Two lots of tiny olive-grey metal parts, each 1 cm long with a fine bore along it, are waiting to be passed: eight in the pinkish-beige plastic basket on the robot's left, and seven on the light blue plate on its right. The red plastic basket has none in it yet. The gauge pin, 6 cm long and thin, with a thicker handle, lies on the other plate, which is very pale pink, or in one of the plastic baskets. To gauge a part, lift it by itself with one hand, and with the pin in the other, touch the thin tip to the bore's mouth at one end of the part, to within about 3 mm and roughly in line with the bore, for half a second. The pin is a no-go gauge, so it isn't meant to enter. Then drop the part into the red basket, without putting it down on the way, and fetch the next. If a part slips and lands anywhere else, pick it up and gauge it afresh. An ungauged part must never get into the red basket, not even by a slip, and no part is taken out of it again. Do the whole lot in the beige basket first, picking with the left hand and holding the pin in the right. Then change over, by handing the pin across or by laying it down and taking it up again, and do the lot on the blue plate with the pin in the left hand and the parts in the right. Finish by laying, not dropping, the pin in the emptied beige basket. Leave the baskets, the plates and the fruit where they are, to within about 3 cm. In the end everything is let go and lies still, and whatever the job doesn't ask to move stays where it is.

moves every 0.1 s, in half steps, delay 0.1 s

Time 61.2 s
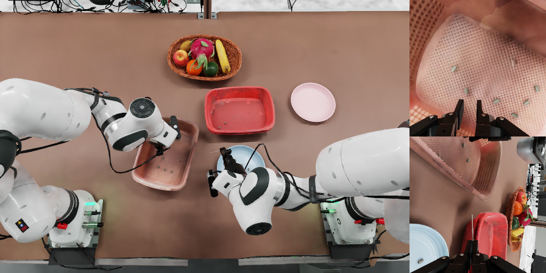C570 R512731319477558578484418555004e603602275 L449757330499600499524499403022e392600287

R498504499 L508506520
R498504499 L508502520
R498504499 L508502520
R500504500 L508502520
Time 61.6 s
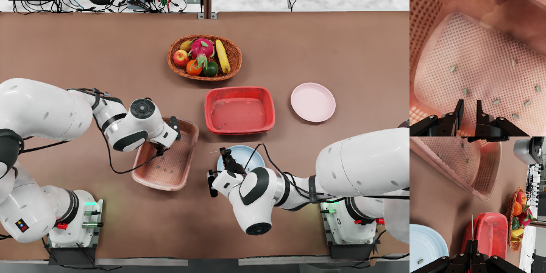C570 R512731319477558578484418555004e603602275 L449758330499600499523499403022e393600287

L507502517
L507502512
L507502508
L506502505
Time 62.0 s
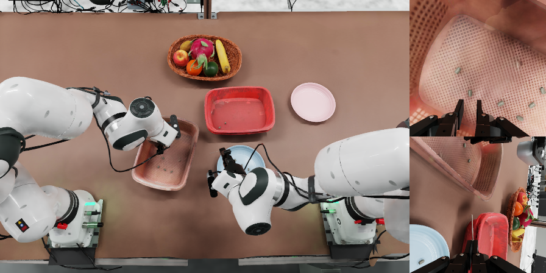C570 R512732319477558578484418555004e602602276 L449758332500600500523500403022e393601288

L504500502
hold
hold
hold
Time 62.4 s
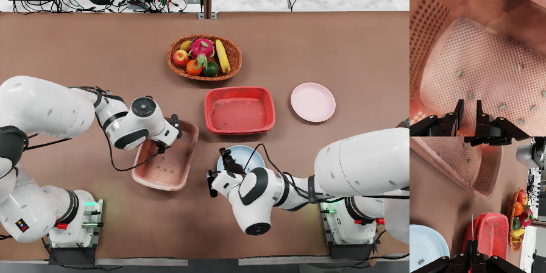C570 R512732319477558578484418555004e602602276 L450758332500600500523500403022e394601289

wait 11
L499504497500496500500
L499510497500492500500
L499516497500490500500
L499520497500492500500
L501524498
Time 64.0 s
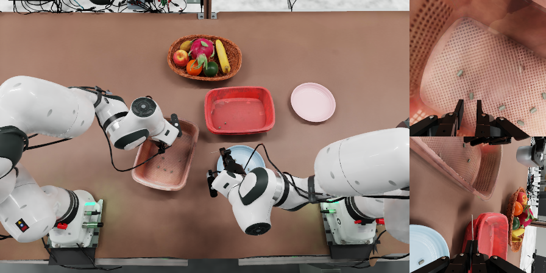C570 R512732319477558578484418555004e602602276 L450759332500600500527500404022e394601289

L500524500
L502524501
L504522502
L505518503
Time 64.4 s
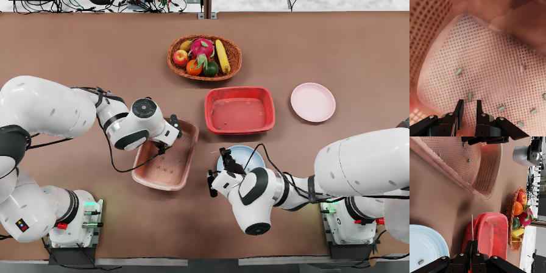C570 R512732319477558578484418555004e602602276 L450760332499600499528500404022e395602289

L505516504
L505516504
L506514505
L506514505
L507514503
L507514503
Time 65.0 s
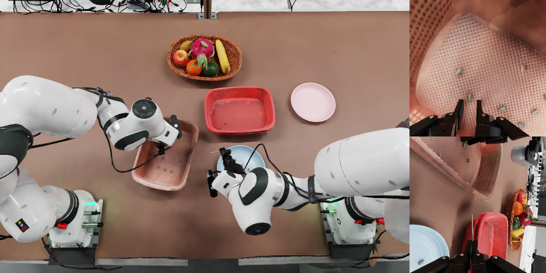C570 R512732319477558578484418555004e602602276 L450761332499600499529500404022e395602290

L505512503
L504510502
L504504502
L504500502
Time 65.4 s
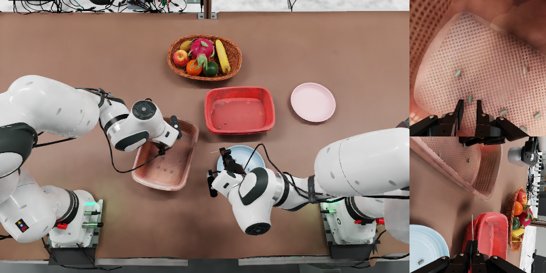C570 R512732319477558578484418555004e602602276 L450763332500600500529500404022e397603291

L504498502
L502496501
hold
hold
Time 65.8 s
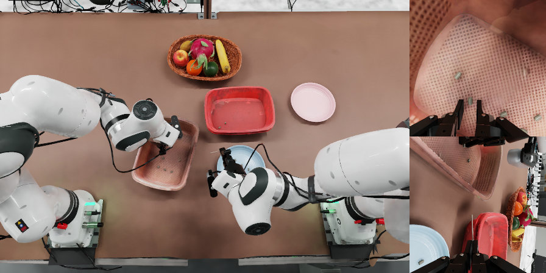C570 R512732319477558578484418555004e602602276 L450763332500600500528500404022e397603291

hold
L498498499499500502479
L498498499499500502479
L498498499499500502479
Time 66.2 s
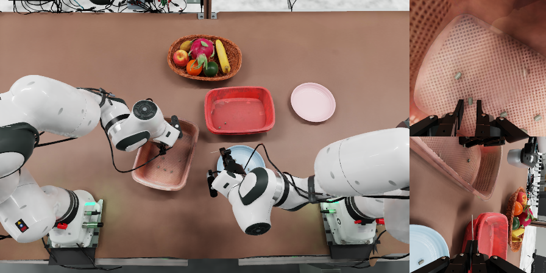C570 R512732319477558578484418555004e602602276 L451763332500600500528500404014e397603291

L498498499499500502495
L496498498499500502495
L496498498499500502495
hold
hold
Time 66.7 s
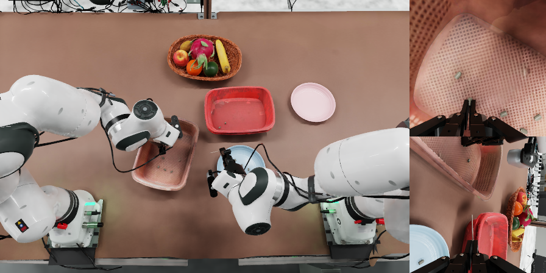C570 R512732319477558578484418555004e602602276 L450763332500600500528500404005e397603291

hold
hold
L500454500496500498495
L500410500493500497495
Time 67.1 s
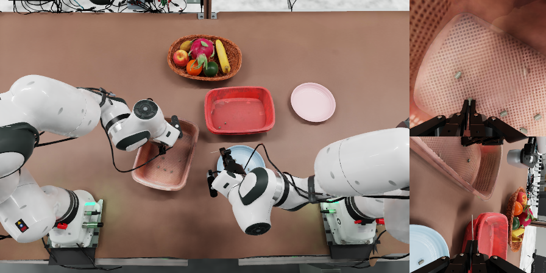C570 R512732319477558578484418555004e602602276 L450762332499600499528500404005e396602290

L512370495483500494495
L521342488475504488495
L538358476474504485495
L555388469474504485495
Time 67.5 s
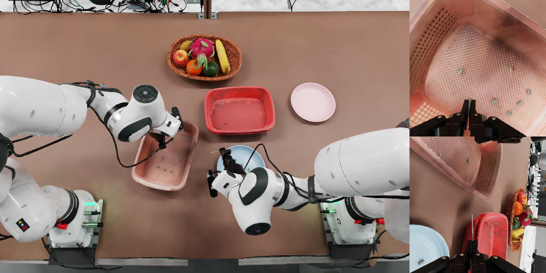C570 R512732319477558578484418555004e602602276 L452747332500600491530491405005e389599284

L570430461476504486495
L583462458477506489495
L592482458477506489495
L598490459477506489495
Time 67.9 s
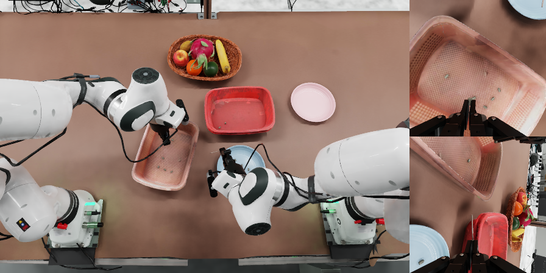C570 R512732319477558578484418555004e602602276 L461734327504598481530480407005e384597279

L602496459477504489495
L604496459477504489495
L606496460477504489495
L602494463477504489495
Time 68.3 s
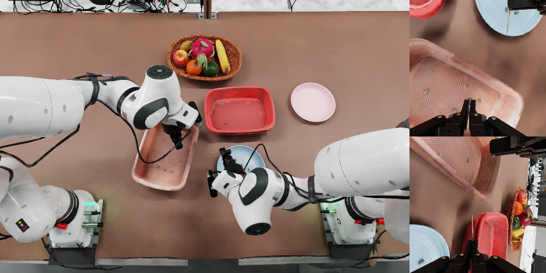C570 R512732319477558578484418555004e602602276 L473731321507596472529471409005e389598281

L580498472480504490495
L573502478482502491495
L567506481484502492495
L564506482485500490495
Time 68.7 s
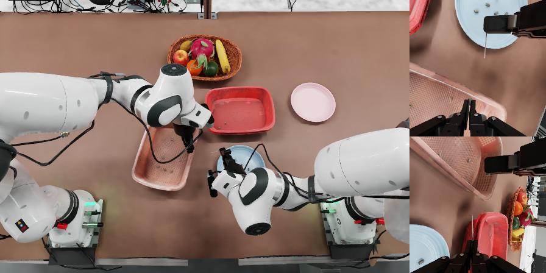C570 R512732319477558578484418555004e602602276 L483729317508594466527465411005e394600285

L560506482486500491495
L547506485488500492495
L543510490490500493495
L540512491492500494495
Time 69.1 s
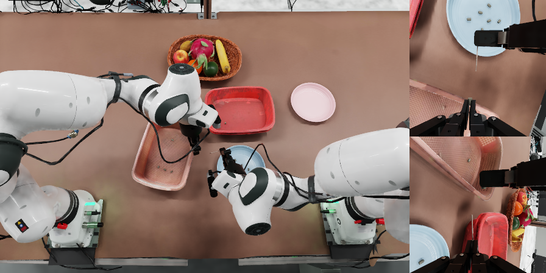C570 R512732319477558578484418555004e602602276 L488729315509592462527461412005e397602287

L539514492492500494495
L540516491492500494495
L539516492492498494495
L539516492494498495495
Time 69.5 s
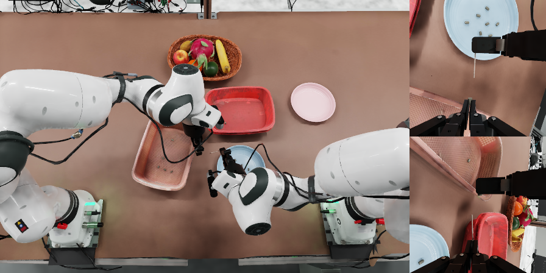C570 R512732319477558578484418555004e602602276 L490730315509592462526461412005e399603288

L535514492494498495495
L530510493495498493495
L527508495495498493495
L524506496495496493495
